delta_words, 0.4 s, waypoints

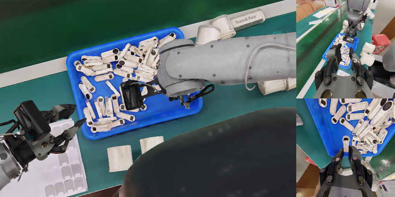R 49 948 194, -7 100 6, -24 -7 97, 14. L -149 767 91, 77 30 57, 60 0 -80, 21. Camera 1022, 0 99 17, 100 0 0

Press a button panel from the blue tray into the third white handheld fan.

R left 1 up 30 near 8 tipaway 6 ccw 13 tipleft 12 close 14 L right 8 down 1 tipaway 8 cw 3 tipleft 2 open 1
